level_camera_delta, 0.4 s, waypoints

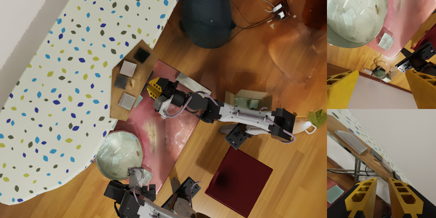R -35 973 185, -90 1 43, 28 -74 62, 21. L -94 1138 -222, 2 100 -1, 100 -2 2, 93. Camera 1304, 1 99 10, 100 -1 0

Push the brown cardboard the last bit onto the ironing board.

R485503509501499500488 L500500500500500500499
